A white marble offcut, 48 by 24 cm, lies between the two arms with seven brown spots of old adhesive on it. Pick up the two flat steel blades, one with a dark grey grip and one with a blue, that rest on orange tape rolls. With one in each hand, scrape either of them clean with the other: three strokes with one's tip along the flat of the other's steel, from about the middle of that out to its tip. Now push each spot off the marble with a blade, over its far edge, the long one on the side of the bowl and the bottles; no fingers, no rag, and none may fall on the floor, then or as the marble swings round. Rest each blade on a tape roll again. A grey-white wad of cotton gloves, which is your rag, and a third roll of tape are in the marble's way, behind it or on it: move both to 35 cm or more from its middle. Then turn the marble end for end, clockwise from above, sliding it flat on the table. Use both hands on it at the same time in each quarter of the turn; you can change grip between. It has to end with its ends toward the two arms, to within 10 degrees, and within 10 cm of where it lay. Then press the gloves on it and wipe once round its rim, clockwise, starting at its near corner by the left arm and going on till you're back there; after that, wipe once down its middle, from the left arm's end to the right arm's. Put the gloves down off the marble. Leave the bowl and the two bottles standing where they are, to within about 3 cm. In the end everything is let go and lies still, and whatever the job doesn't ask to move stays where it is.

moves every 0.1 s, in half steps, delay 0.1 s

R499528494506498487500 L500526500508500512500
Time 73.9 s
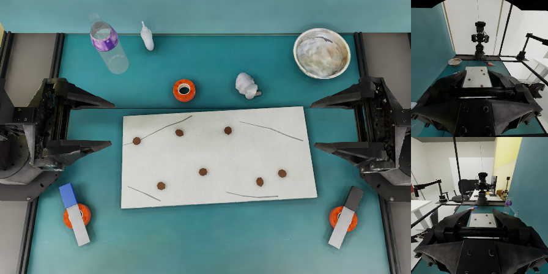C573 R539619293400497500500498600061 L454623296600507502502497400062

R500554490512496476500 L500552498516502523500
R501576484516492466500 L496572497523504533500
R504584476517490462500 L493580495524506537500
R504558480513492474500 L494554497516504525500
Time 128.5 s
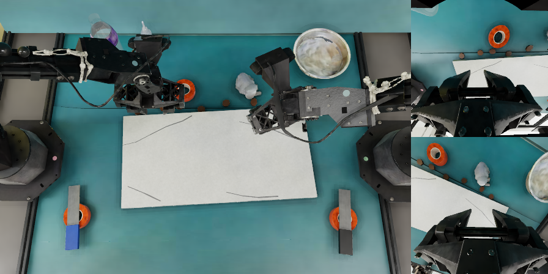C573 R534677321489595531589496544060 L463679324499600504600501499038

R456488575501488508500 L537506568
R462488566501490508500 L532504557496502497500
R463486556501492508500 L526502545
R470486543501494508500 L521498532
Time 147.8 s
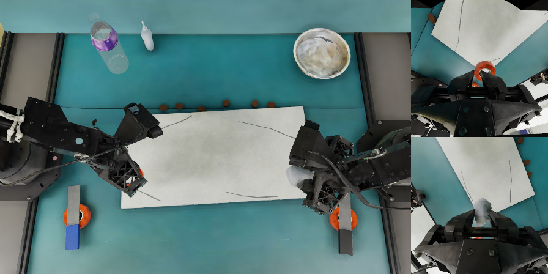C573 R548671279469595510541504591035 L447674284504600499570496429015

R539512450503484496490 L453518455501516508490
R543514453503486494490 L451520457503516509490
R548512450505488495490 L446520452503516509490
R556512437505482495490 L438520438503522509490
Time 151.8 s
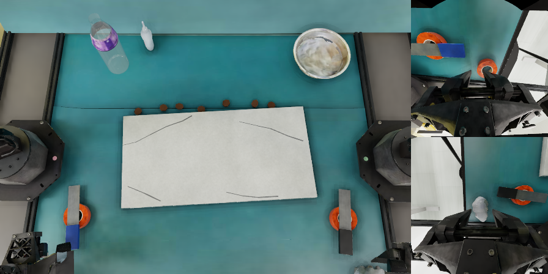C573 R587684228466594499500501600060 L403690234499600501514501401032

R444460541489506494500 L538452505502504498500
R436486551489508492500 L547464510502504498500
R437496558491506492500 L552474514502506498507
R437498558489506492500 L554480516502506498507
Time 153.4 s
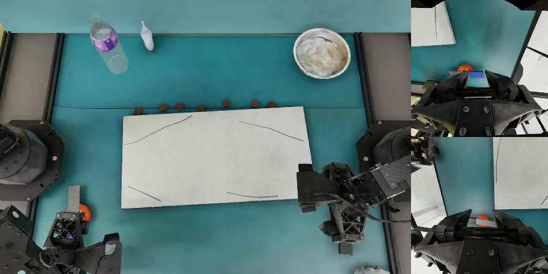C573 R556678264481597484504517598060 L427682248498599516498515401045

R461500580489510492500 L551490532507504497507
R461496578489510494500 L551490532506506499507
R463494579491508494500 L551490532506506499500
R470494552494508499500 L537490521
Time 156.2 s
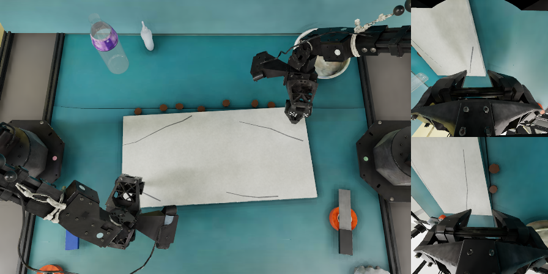C573 R551690326503594467519532593060 L450691271497595532481531407060

R497514504 L505506505
R498514502 L505506507
R498512502 L505504507
R497504504 L505500505
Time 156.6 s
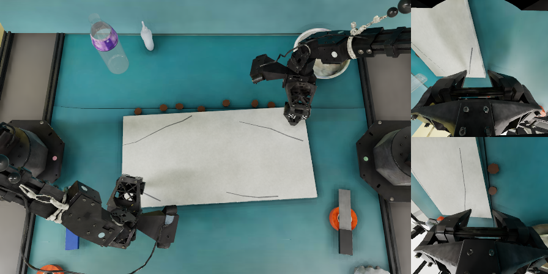C573 R551692326503594467519532593060 L450692271497595532481531407060

R497500504 L505498505
R497498506 L505496505
R497496506 L505496505
R497498504 L505496505
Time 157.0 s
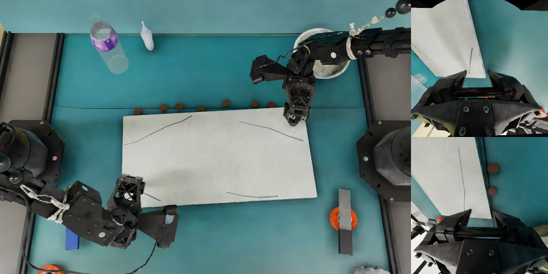C573 R551693326503594467519532593060 L450693271497595532481531407060

L506496503
R497498504 L504496501
R499496504
L504496501
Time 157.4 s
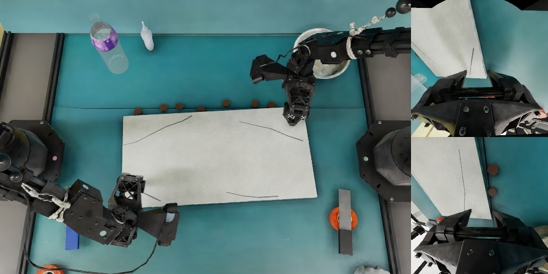C573 R551693326502594467519532593060 L450693272497595532482531407060

hold
L502496498
hold
L503496496
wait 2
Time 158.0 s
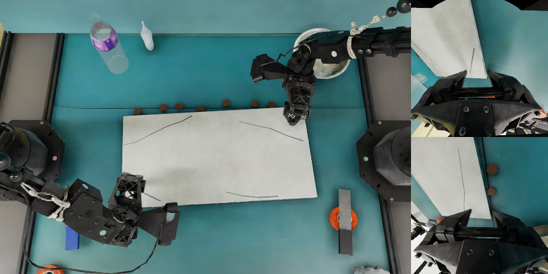C573 R551693326501594467519532593060 L451692272498595532482531407060

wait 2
R499502494 L499502506
R500504488 L500502512
R506504481 L496504520
R511506474 L488506524
R511504472 L483506525
R514504470 L481504527
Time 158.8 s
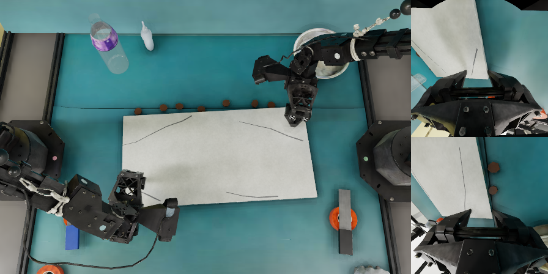C573 R552693325500595468520531593060 L451692273499595530484530406061

R512504466 L480504531
R513504464 L479506535506500503500
R515504460496496497500 L479506537
R516504456494498499500 L476506540506500503500
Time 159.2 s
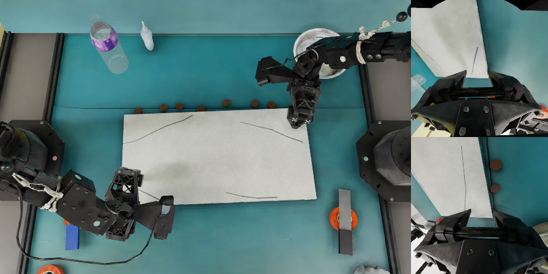C573 R553693324498595470520530593061 L450692275502596529483529406061

R517506450494502499500 L475508546506504503500
R516508446494504497500 L472510552506508503500
R515508440494508497500 L474508554508510503500
R516508436493510495500 L473510558507512505500
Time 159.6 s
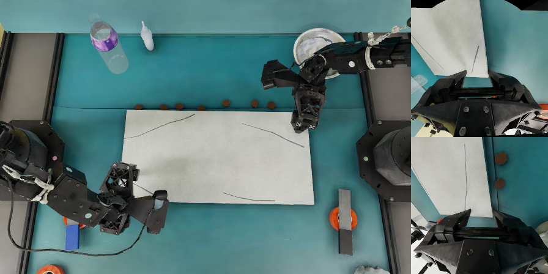C573 R554692320495596471522530593062 L447691278505596529480529406062

R516506434493510495500 L475510559507514505500
R516506436492510497500 L475508561507512505500
R514506435492510497500 L477508561507512505500
R512506435494510497500 L479508559507512505500
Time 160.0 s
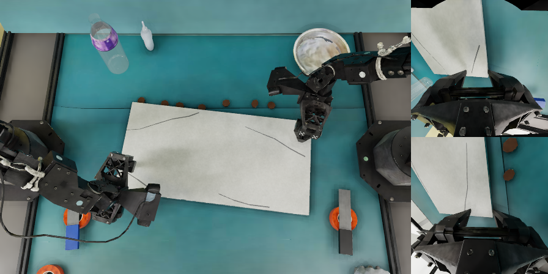C573 R556692314492595471530530591062 L445691284508595529473530409062

R509508437494510497500 L479508559506512503500
R509506437494510497500 L481508558506514503500
R509506437493510495500 L484508556507514505500
R507506438493510493500 L484508556507512507500
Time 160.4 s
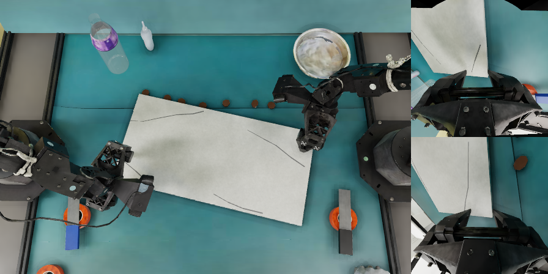C573 R557692308489595471537531588062 L443691290511595529465531412062

R505506438493510493500 L486508556506512509500
R505506440493510493500 L486508556506512509500
R500506441493510493500 L490506555507510507500
R500506441493510493500 L490506553507512507500
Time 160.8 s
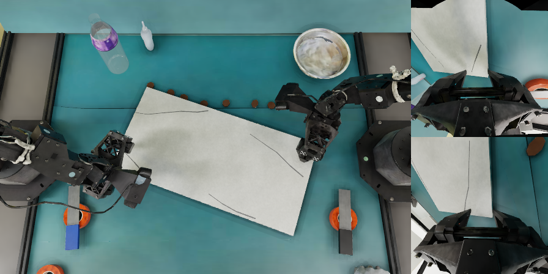C573 R557692301489595471546531583062 L442691296511595529457531415062

R500506441493510493500 L492504554507512507500
R500504443495508493500 L493506552507512507500
R498502443495510495500 L495506550505512507500
R496502444495510495500 L497504550505512507500
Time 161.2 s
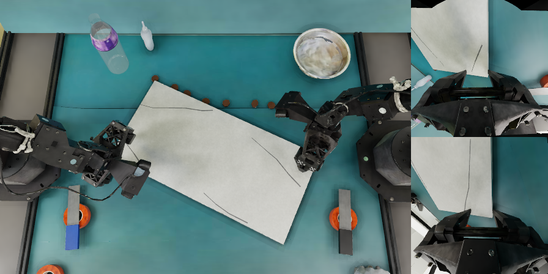C573 R557692294489595470553531579062 L442691303511595530449532420062

R496504444493510495500 L499504549505512505500
R493504448495510495500 L499504549505512505500
R491504448495510495500 L502504547505514505500
R489504447495510495500 L504504545505514505500
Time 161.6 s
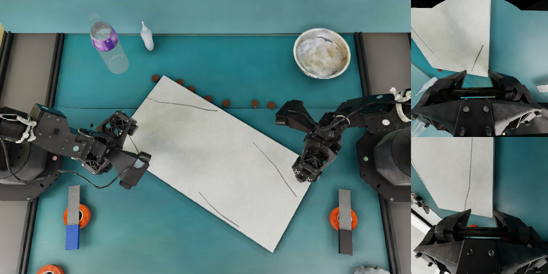C573 R555692288488594469560532573062 L442691309512594531442532425062

R489504449495510495500 L506504544505514505500
R486504453495510495500 L507504542505512505500
R486504455495510495500 L509506542505510505500
R500500500500500500500 L500500500500500500500
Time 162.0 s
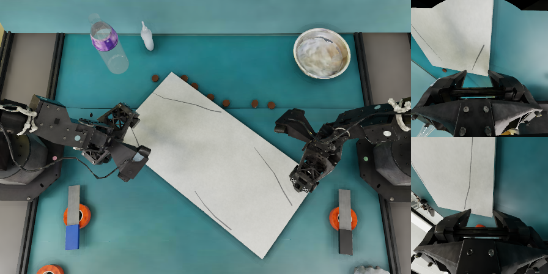C573 R554692282488594468566532568062 L443690314513594532437532430062

R500500500500500500500 L500500500500500500500
L496502491
R500506498 L492508497501504504500
R503506496 L494508497
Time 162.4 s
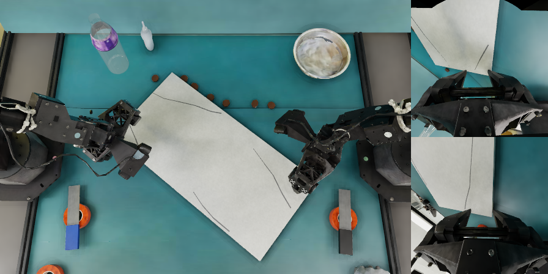C573 R553691281487594468566533567062 L444689315514594533437534430061

R501504496 L492510497
R503506496 L492510497
R503506496 L492510497
R508494503 L484502485499502506500
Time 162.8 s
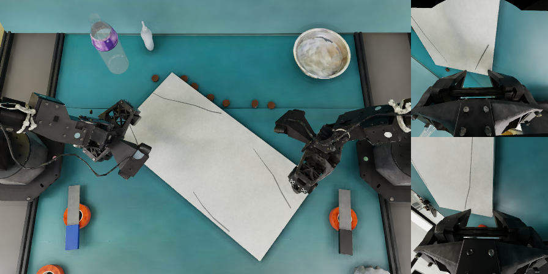C573 R553691281486594468567533567062 L444689315514593533437534430061

R511484508501496496500 L482494476499502508500
R506482509 L485492479499502506500
R504496511 L489502484
R502504513 L490510486
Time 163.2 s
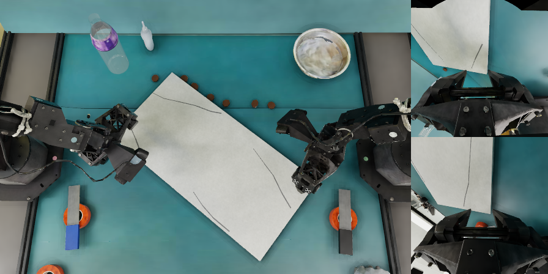C573 R555690281489594468566531569062 L441688313511594532436532430061

R504510513500500500500 L490514486500502502500
R508514512 L492516486
R507516507 L494518491
R507518505 L495520495
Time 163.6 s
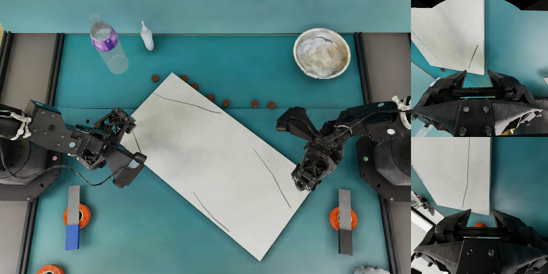C573 R555691283488594468565532569062 L440690311511594532436532430061

R508518503 L496520497
R506514503 L496516499
R506510503 L496510499
R504506503 L496506499
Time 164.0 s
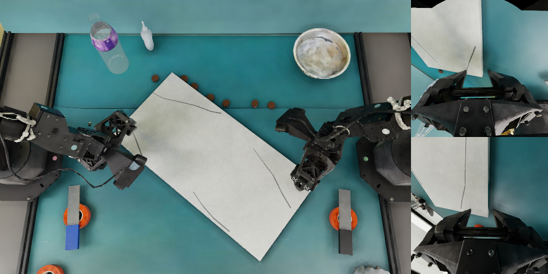C573 R555693283488594468565532569062 L440692310511594532436532430061

R506504503 L498504500
R506504503 L498504500
R506504503 L498504498
L498504498
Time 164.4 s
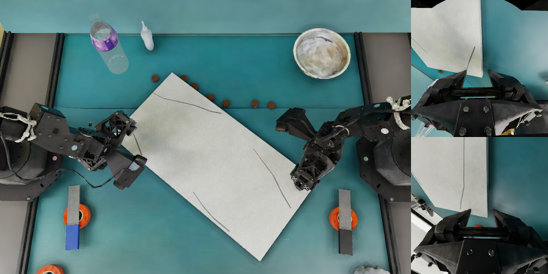C573 R556693283489594468566531569062 L440693310511594532435531430061

hold
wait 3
R495498495500496502500 L507498505
R488496490 L516496513502498498500
R486496485 L520496516
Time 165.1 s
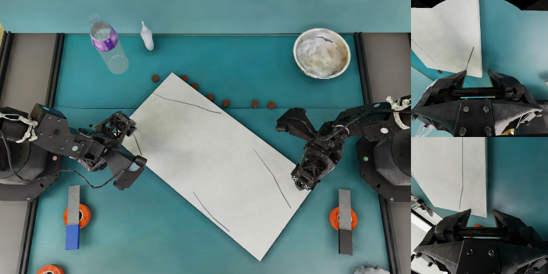C573 R556694283489594468566531569062 L440693310510594532435531431061

R481494482 L521494520
R481494482 L516494521
R484494485 L515494519
R488494488 L514494515
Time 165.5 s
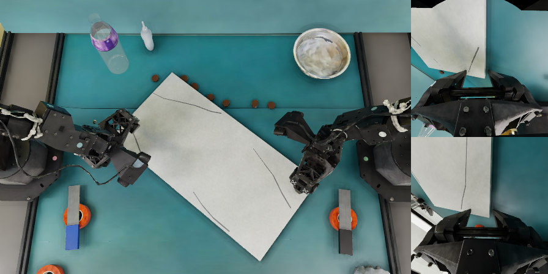C573 R555694281490594467565531569062 L441693313510594533435531430061

R490494488 L510492512
R488492490 L508492512
R488492490 L510490512
R488490490 L510488512
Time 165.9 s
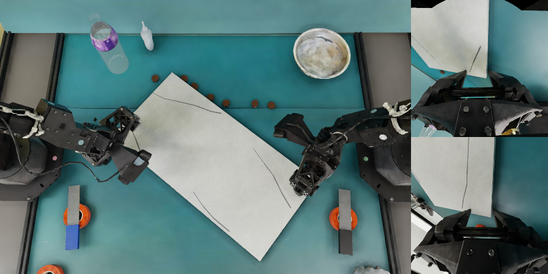C573 R555694280490594467565531569062 L442693314510594533435531431061

R489488492 L512486512
R486488487 L512486514501502496500
R484490485499502504500 L515486519
R482492478497504504500 L516488525502504498500
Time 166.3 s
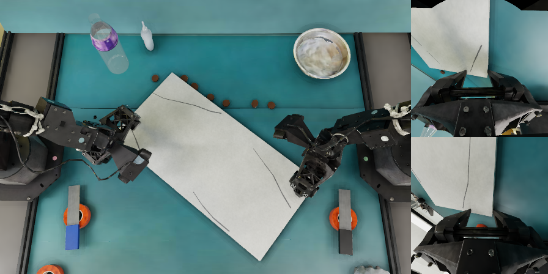C573 R555693280490594468566531569062 L442693314510594532434530431061

R479490472497506504500 L516488533503506496500
R477492467498506502500 L520488538503506496500
R474490465497506504500 L522488538505506497500
R471490466495506503500 L524486537505506497500
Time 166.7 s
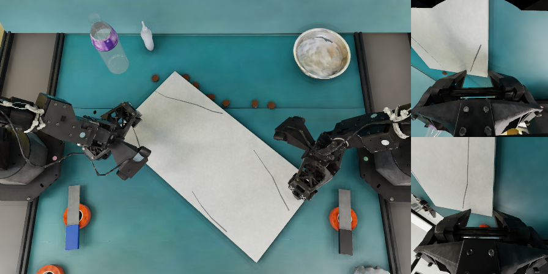C573 R554693277490594468569530565062 L442693317510594532431530434062

R470488466495506503500 L524488535505506497500
R469488468497508504500 L526488535505506495500
R469488468497506506500 L524488537503506494500
R469488470497506506500 L528486536503506494500
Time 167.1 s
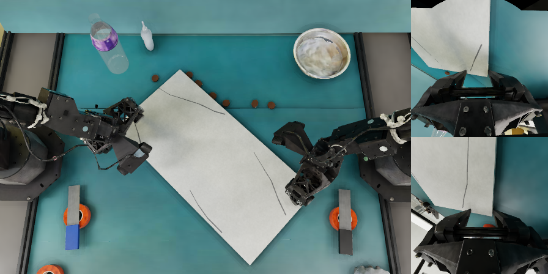C573 R553693274490594467573530562062 L443693320510594533427530438062

R469488470497506506500 L527488533503504494500
R468488472497506506500 L527488531505504495500
R466488472497506506500 L529486530505506495500
R468488474497506506500 L529486530505506495500
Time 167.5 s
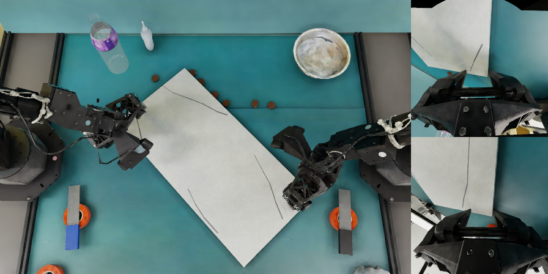C573 R551693271490594467575529559062 L444693323511594533425529440062

R464486473497506508500 L529484530503506494500
R466486474499506508500 L529484530503506492500
R466486474499506508500 L527486529503506492500
R464486475499504508500 L529486530503506492500
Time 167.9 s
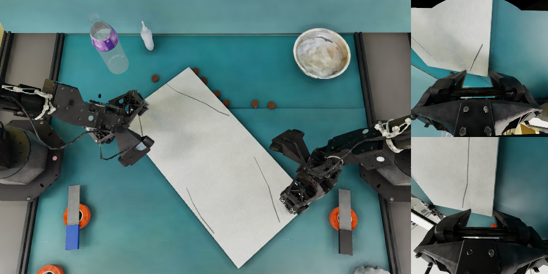C573 R550693269489594466578529556062 L445693326511594533423529444062

R466486476497504508500 L532484528503506494500
R466486476497504508500 L532484528503506492500
R464484475497506508500 L532484528503504492500
R464486475499506508500 L532484528503504492500
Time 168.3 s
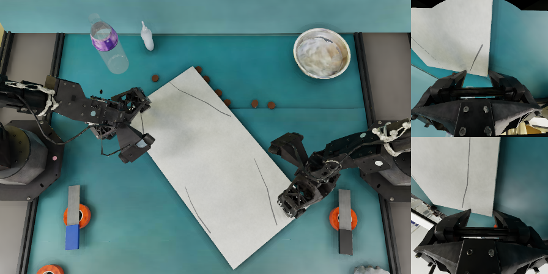C573 R549693266489593466580529553062 L446693328512594533420529447062

R464486475498504510500 L532484528503504492500
R464484475498504510500 L532484526503506492500
R463486477497506508500 L532484526504504491500
R461486477497506508500 L530486526503504492500
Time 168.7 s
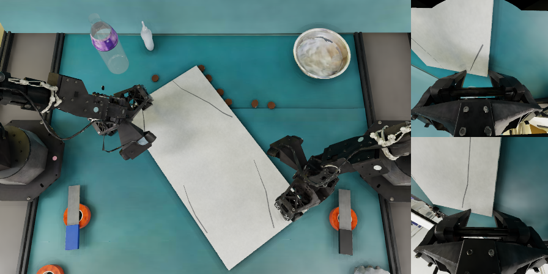C573 R547694264488593466581529551062 L447693330512594533419528449062

R461484477496504509500 L532484526505506493500
R464486475498504510500 L534484526506506491500
R462484475498506510500 L532484526504506491500
R462484475496506509500 L534484526504506491500
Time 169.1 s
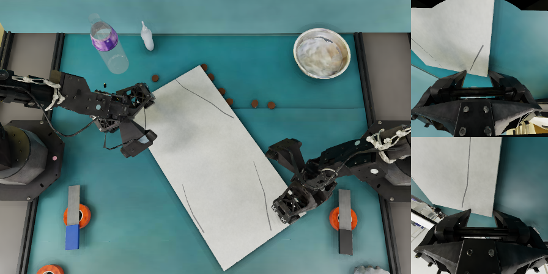C573 R546694263488593466583529548062 L448693332513593534417529452062

R461484477496504509500 L536482527504504491500
R468488484498502510500 L529486519503504492500
R475490491498502510500 L523490510504502491500
R477490494498502510500 L521490508504502491500
